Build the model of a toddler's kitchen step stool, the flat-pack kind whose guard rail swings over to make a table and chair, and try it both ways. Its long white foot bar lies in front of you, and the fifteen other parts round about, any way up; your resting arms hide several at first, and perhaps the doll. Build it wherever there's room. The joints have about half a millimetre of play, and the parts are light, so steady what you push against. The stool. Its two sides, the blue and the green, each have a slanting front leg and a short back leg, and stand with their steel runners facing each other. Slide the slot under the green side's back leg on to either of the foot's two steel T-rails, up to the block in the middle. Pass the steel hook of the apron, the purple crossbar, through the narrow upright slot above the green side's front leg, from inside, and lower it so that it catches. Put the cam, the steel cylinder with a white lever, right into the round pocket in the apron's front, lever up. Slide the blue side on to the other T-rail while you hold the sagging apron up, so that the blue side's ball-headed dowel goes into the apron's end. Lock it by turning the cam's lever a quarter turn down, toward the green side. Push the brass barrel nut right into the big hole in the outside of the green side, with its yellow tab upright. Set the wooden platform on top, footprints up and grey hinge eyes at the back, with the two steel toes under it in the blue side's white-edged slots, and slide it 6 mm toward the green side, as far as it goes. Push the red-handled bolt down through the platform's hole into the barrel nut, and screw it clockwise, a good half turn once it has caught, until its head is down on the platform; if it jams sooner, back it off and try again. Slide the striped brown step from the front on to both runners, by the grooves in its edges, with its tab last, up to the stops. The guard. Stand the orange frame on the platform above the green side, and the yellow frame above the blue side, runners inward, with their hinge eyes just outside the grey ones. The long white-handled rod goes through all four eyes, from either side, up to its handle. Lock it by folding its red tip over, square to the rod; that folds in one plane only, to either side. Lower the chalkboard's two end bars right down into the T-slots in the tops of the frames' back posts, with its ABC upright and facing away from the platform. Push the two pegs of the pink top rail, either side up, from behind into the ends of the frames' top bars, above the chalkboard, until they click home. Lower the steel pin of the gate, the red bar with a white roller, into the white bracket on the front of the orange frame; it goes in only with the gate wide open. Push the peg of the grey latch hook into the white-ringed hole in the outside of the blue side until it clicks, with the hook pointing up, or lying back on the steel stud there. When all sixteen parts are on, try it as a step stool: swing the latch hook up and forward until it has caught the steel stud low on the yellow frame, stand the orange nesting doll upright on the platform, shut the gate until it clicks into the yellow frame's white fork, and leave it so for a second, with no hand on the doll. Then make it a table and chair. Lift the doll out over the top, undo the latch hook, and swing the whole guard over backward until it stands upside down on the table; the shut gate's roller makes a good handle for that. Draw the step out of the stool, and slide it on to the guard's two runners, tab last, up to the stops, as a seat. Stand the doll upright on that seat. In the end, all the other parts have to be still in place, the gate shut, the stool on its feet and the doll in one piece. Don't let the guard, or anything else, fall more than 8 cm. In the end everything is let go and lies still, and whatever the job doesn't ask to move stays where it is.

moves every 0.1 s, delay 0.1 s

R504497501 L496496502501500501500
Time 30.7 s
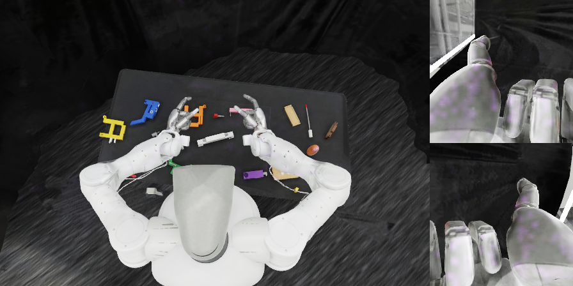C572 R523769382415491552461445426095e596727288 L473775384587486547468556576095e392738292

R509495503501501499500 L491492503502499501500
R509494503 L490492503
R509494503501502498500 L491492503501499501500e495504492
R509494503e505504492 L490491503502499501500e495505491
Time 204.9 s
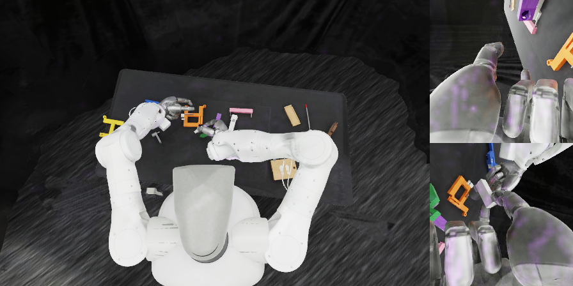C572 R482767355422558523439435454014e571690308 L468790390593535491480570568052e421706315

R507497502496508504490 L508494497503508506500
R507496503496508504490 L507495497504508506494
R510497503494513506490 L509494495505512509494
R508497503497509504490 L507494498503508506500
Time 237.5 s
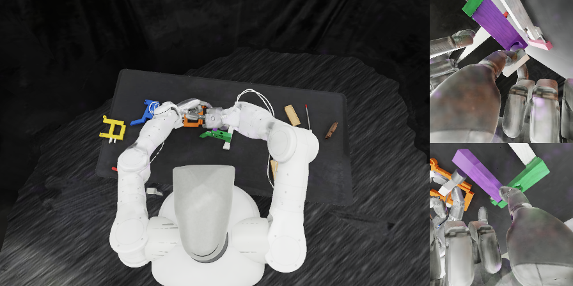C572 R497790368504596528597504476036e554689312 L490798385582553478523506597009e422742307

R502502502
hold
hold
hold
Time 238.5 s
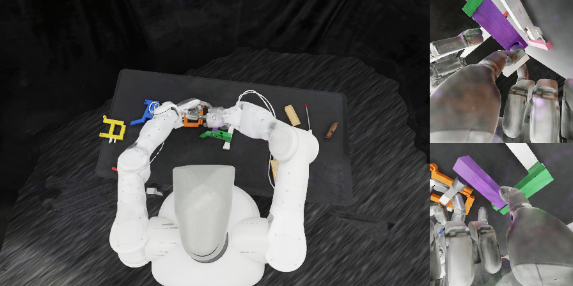C572 R498793369503596528596504474036e555693313 L490798385582553478523506597009e422742307

R501507502
R500507502499500500500
R500507501
R500505500
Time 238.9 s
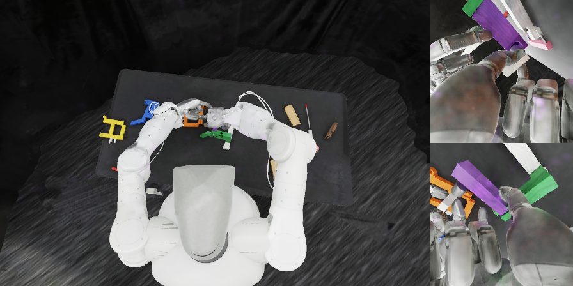C572 R499796370504596527596504474036e554696313 L490798385582553478523506597009e422742307

R500504500e504507500
R500504501e504507500
R500504501
R500504501
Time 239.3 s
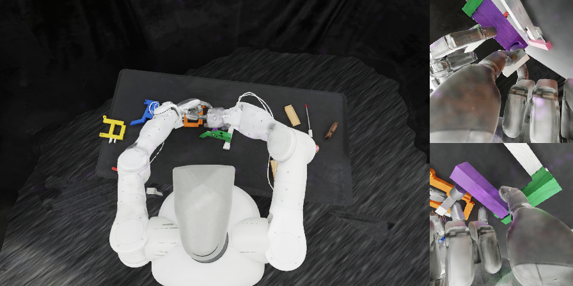C572 R499798371503596527596504474036e555698314 L490798385582553478523506597009e422742307

R500504500
R500504500
R499504500
R500504500
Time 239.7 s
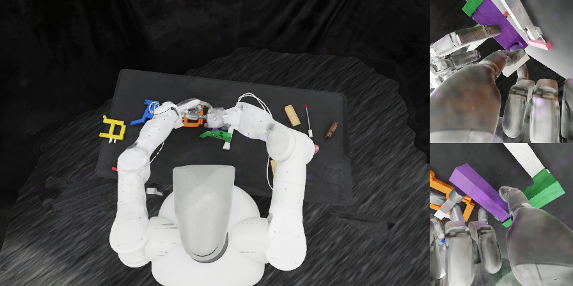C572 R499800371503596527596504474036e555700314 L490798385582553478523506597009e422742307

R500503500
R499503500500500500496
R499503499
R499502499
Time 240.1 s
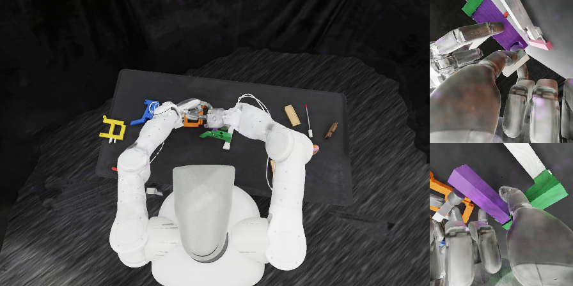C572 R498801371503596527596504474035e554701314 L490798385582553478523506597009e422742307

R499502499500500500492
R499502498500500500492e504505500
R499502499500500500494e505505500
R500502499
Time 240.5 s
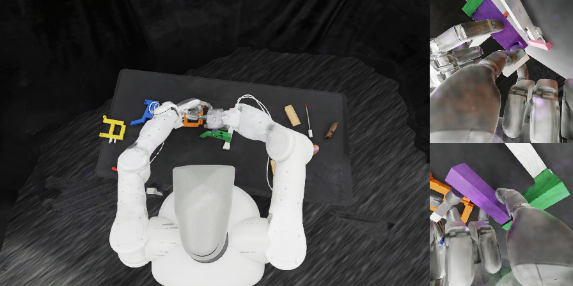C572 R498802371503596527596504474025e555702314 L490798385582553478523506597009e422742307

R500501499500500500477
R500500500500500500479
R500500500500500500485
R500500500499500500485
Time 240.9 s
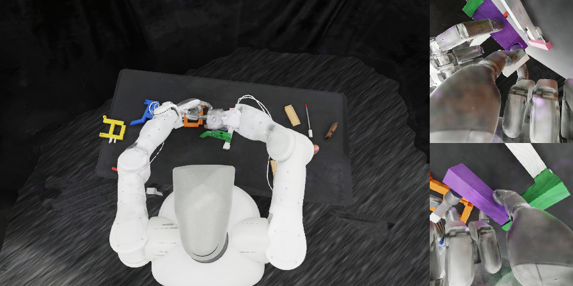C572 R498802371503596528596504473018e555702314 L490798385582553478523506597009e422742307

R500500499499500500485
hold
hold
hold
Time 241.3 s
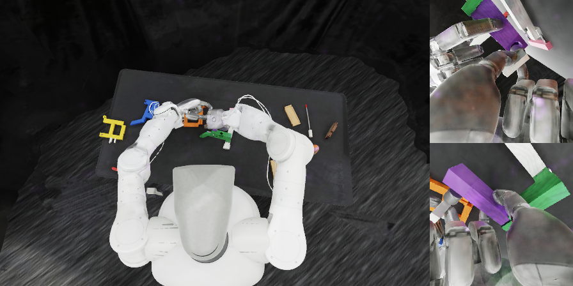C572 R498802371503596527596504473018e555702314 L490798385582553478523506597009e422742307

hold
L502501501499499500494
L503502501498498500494
L503501500
L502501500498498500494
L503501501498497500494
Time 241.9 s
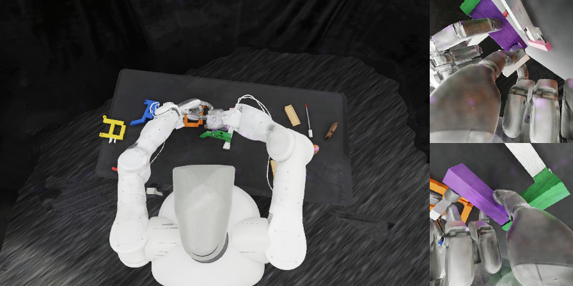C572 R498802371503596527596504473018e555702314 L491798386582552478521508597009e422742307

L502501501
hold
hold
hold
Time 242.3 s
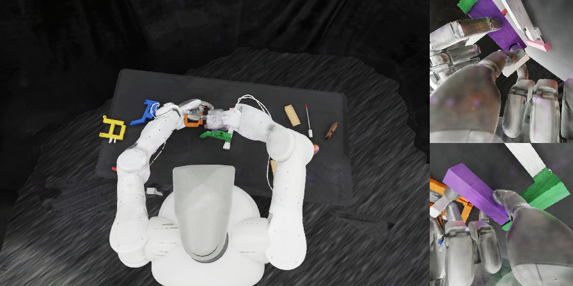C572 R498802370503596527596504473018e555702314 L492799386583552479519509598009e421742307

hold
L501500500499499501494
L501500500
L501500501
L503500500499500500494
L505500498
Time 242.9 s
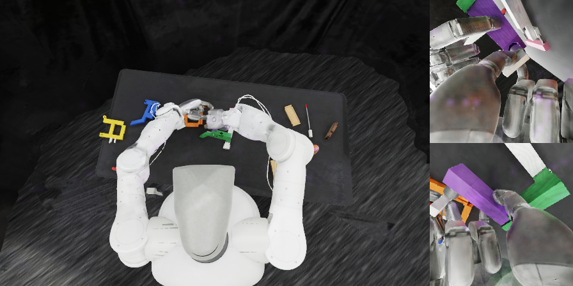C572 R498802370503596527596504473018e555702314 L492799386583552479518510598009e421742307

L504501499
L504501499
L505500498
L505500499
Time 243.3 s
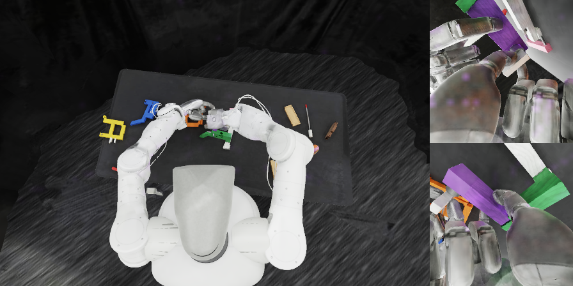C572 R498802371503596527596504473018e555702314 L494799385583552479518511598009e422742307

L503500499
L503500499
L503500499
L505500499e499505497
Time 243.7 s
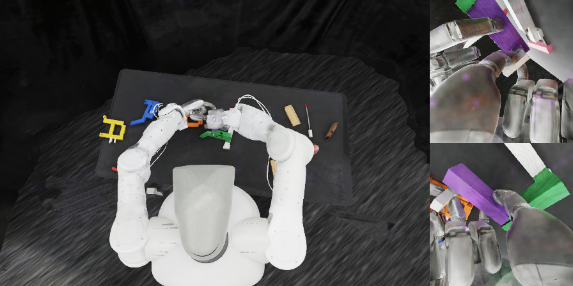C572 R498802371503596527596504473018e555702314 L495799385583552479518511598008e422742307

L505500499e499506497
L504500499
L504500498
L505500498
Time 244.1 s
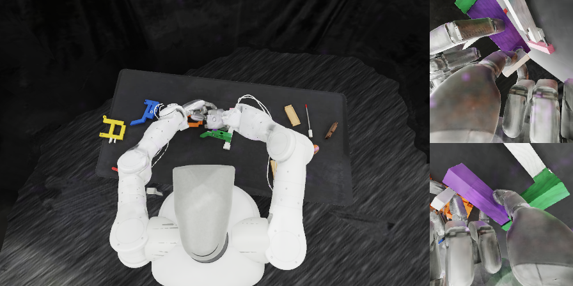C572 R498802371503596527596504473018e555702314 L496799385583552479518511598008e422744306

L503500499
L502500499
L502500499
L502500499
L502500499
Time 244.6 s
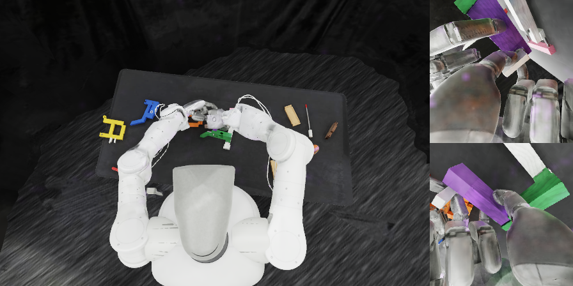C572 R498802371504596527596504473018e555702314 L497799385583552479518511598008e422744306

hold
hold
hold
L500500500500500500514
L500500500500500500508
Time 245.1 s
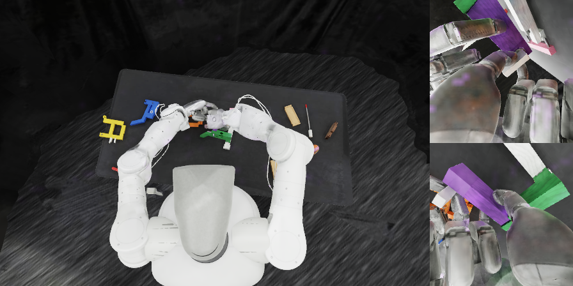C572 R498802371503596527596504473018e555702314 L497799385583552479518511598009e422744306

hold
hold
hold
hold
L498500500500500500518
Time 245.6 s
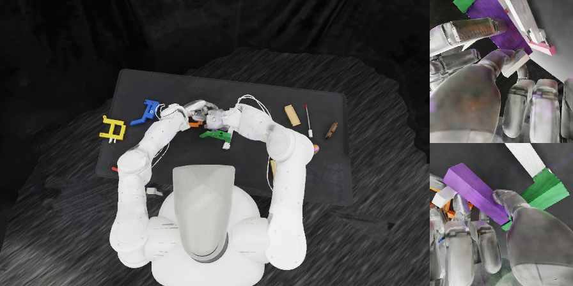C572 R498802370503596527596504474018e555702314 L497799384583552479518511598013e422744306

L497501500500500500518
L497501499500500500510
L497500499
L498501499
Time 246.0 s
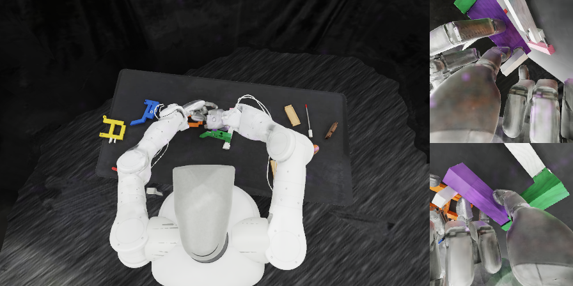C572 R498802370503596527596504473018e555702314 L496799385583552479518511598029e422744306

hold
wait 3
R500500500500500500514
R500500500500500500509
R500500500500500500507
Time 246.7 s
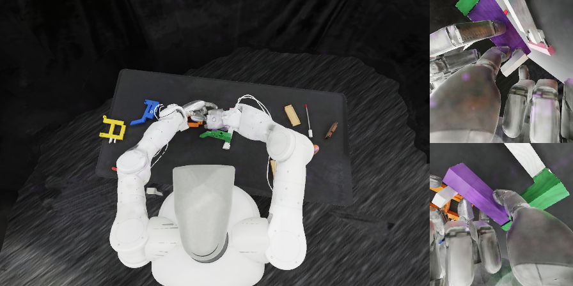C572 R498802371503596527596504473020e555702314 L496799384583552479518511598029e421744306

hold
hold
hold
R501498502500500500519
R503496504500500500519
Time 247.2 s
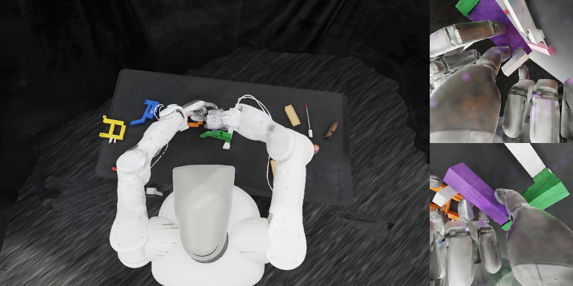C572 R498802371503596527596504473030e555702314 L496799384583552479518511598029e421744306

R502497502500500500510
hold
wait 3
R500497500 L498497501
R500495499 L496494501
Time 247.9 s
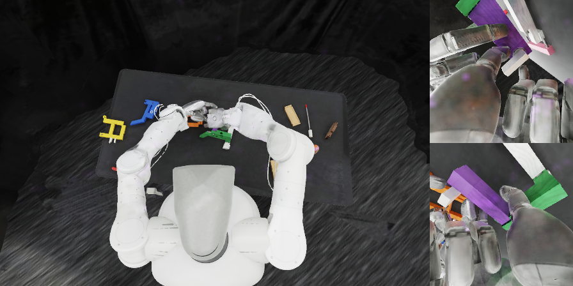C572 R499801371503596527596504473039e556701314 L496799384583552479518511598029e421744306

R500492498 L493491502
R500490497 L491489502
R500489497 L491487503
R500493498 L494492502
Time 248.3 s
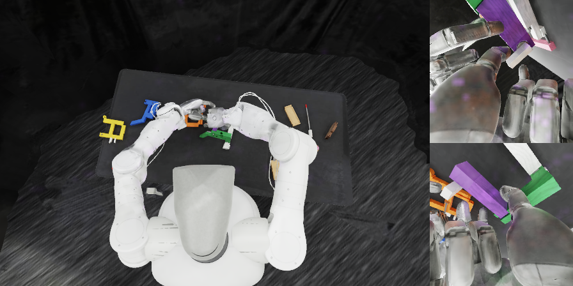C572 R499797370503596527596504474039e557699313 L493796385583552479518511598029e417742306

R500493499 L492495501499498500500
R500492498 L489495501499497501500
R500491497 L486494503499496501500
R500492498 L489494502499496500500
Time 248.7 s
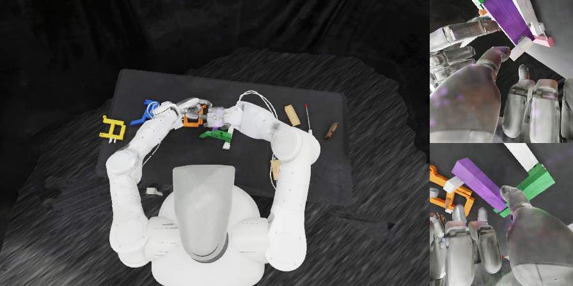C572 R498794369503596527596504473039e558696313 L489793385583553481515512598029e413741305

R500495499 L489498501499495500500
R500498499 L487501501499494501500
R500498499 L485502501499493502500
R500497500 L485501501499493501500
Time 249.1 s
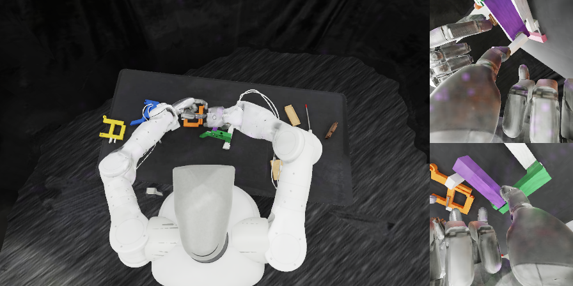C572 R498792369503596527596504473039e559694312 L484793386583554487507514599029e407740302

R500498500 L486502500499494501500
L487502500499494501509
L486502501498493501509
L485503501498493501505
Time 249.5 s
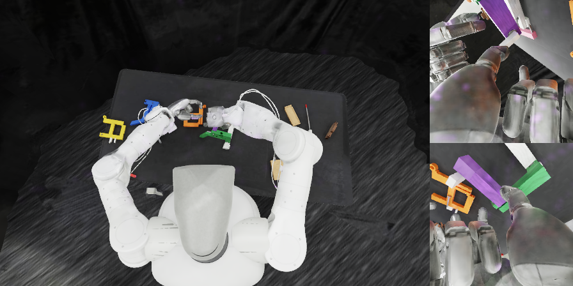C572 R498791369503596527596504473039e559694312 L478794386583556494497515599034e402739299

L486502500499493501500
L486502500499493501500
L491501500499496501500
L491502500499496501508
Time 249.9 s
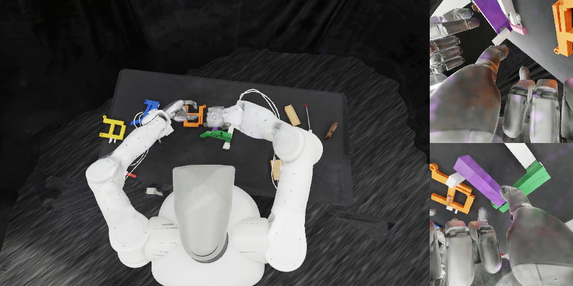C572 R498791369503596527596504473039e559694312 L473795387582557500488517598036e398739297

L488502501499494501508
L485503501499493501505
L486502500499493501500
L486502500498493501500
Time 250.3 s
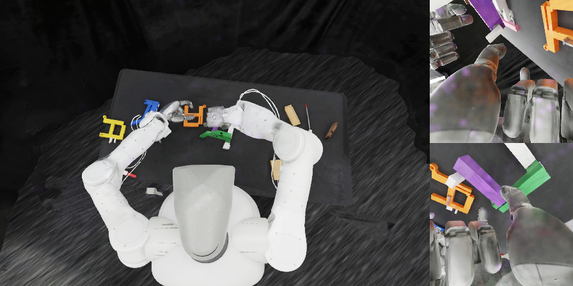C572 R498791369503596527596504473039e559694312 L468796387581559507479518596043e395739294

L491501500499496500500
L491501500499496500508
L489502500499494501508
L486503501499493501505
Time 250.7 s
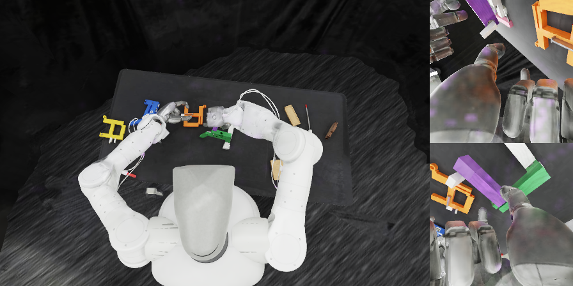C572 R498791369503596527596504473039e559694312 L463797387579560512471519594048e392738292

L486503501498493501500
L486502500498493501500
L491501500499496501500
L491502500499496501508
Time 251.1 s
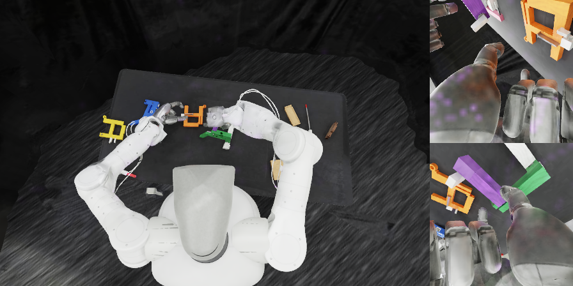C572 R498791369503596527596504473039e559694312 L457798387577562518462521590051e390738290

L488502500499494501508
L486502500499493501505
L486502501499493501500
L486503501499493501500
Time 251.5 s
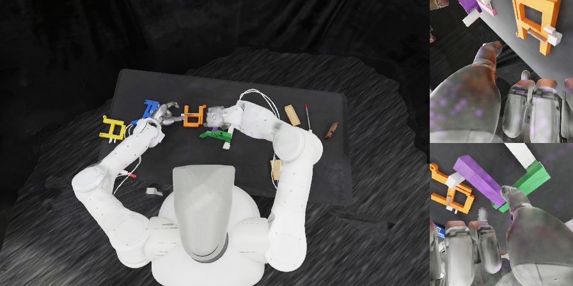C572 R498791369503596527596504473039e559694312 L452799387574563524454521586058e388737288

L492502500499496501500
L492501500499496501508
L488501500499494501508
L486503500498493501505
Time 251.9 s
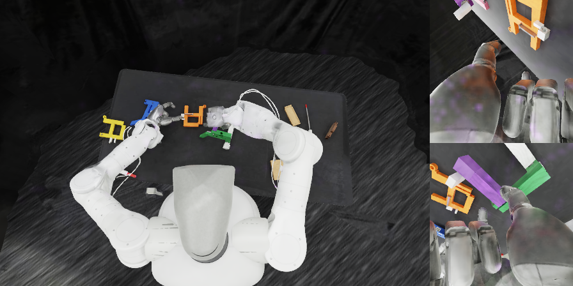C572 R498791369503596527596504473039e559694312 L448800388570565528447521582063e387737287

Re496496500 L486503500498493501500
Re496496500 L486502500499493501500
L491501500499496500500
L492502501499496501507
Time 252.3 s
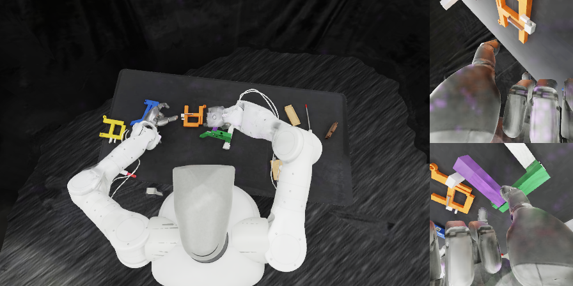C572 R498791369503596527596504473039e558693312 L442802388566567534439522576065e385736286

L489502501499494501507
L487502500499493501500
L486503500499493501500
L486503500499493501500
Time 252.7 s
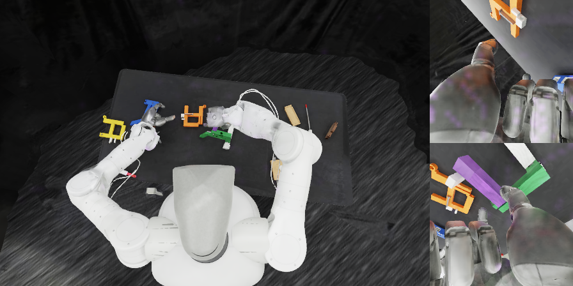C572 R498791369503596527596504473039e558693312 L437803388562569538432522570071e384736285

L491502500499496501500
L491501500499496501500
L488502500499494501500
L487503500498493501500
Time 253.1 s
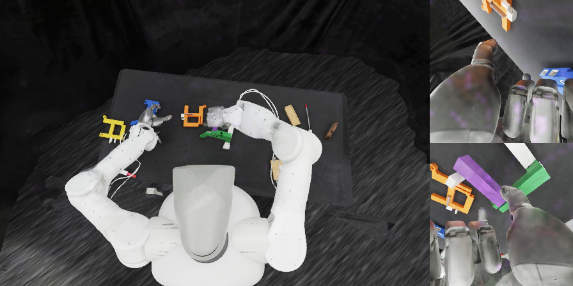C572 R498791369503596527596504473039e558693312 L432803388558570542427522564071e384736284

L487503500498493501500
L487502501499493501500
L491502500499496501500
L491502500499496501500e499493503
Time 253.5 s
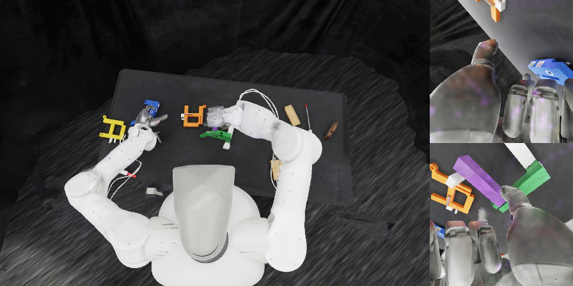C572 R498791369503596527596504473039e558693312 L427805388552572546420521557071e383736284

L488502500499494501500e499492504
L487501501499494501500
L488502500499494501500
L488502501499494501500
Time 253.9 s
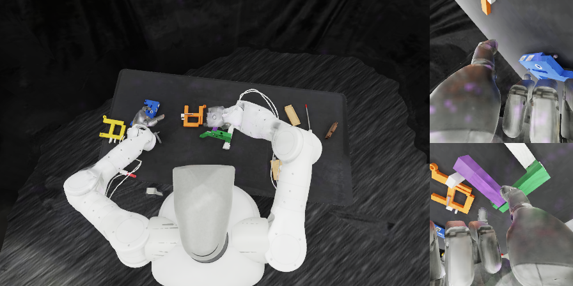C572 R498791369503596527596504473039e558693312 L422806388547574549416521550071e383734285

L490502501499495501500
L492501500499496501500
L493501500499496500500e501492505
L493501501499496500500e501491506
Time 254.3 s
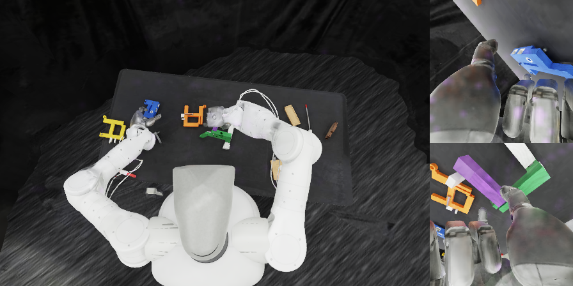C572 R498791369503596527596504473039e558693312 L418807388542575551412520543071e383733285

L494499502500497501500
L494501500500497501500
L495501501
L496501501499498500500
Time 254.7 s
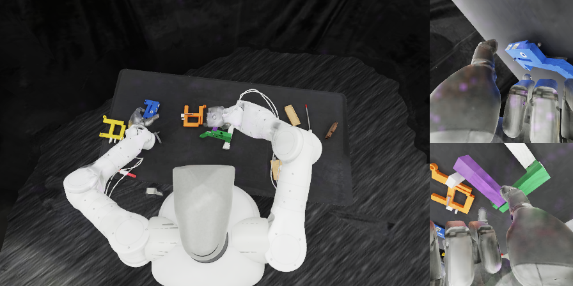C572 R498791369503596527596504473039e558693312 L415807389539576552410520539071e384731287

L496501500499498500500e501493505
L497500500500498500500e501492506
L497498502
L497500501500498500500
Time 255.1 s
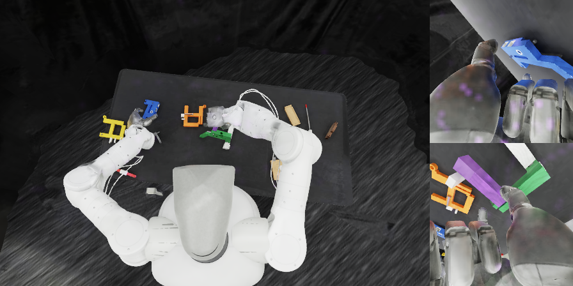C572 R498791369503596527596504473039e558693312 L413808389537576553409520536071e384730288

L497501500
L498501500499498500500
L497501500e502493506
L497500501500498501500e502492506
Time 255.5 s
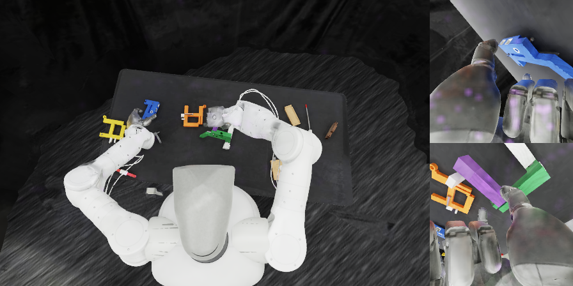C572 R498791369503596527596504473039e558693312 L412808389536577553408520533071e384729288

L497498502
L498500501500499500500
L497500500500498500500
L497501500
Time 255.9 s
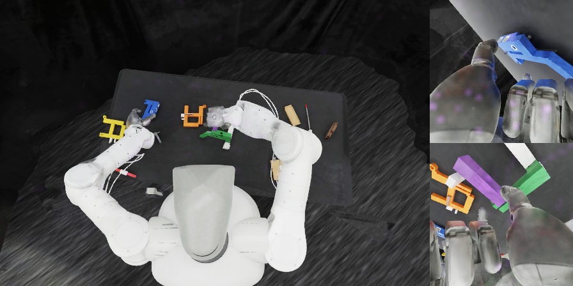C572 R498791369503596527596504473039e558693312 L410808389533577554407519531071e385728290

Le502494505
Le502494505
L501497502
hold
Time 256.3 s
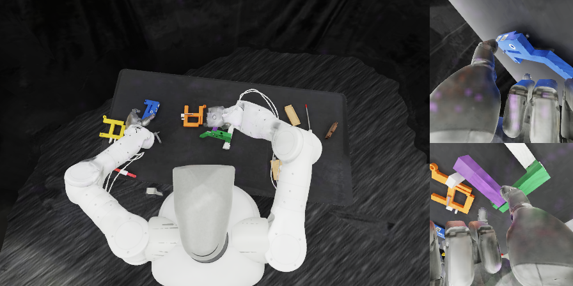C572 R498791369503596527596504473039e558693312 L410809389533577554407519530071e385726291

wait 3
L501503502
L502507504
L504510505
L504512506
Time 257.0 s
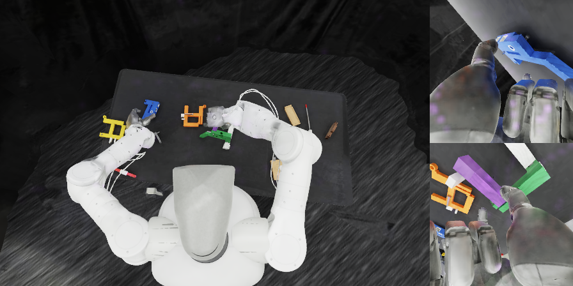C572 R498791369503596527596504473039e558693312 L410810390533577555406518530071e387728292

L504513505
L504508503e508500508
L503507502e507498508
L503507505
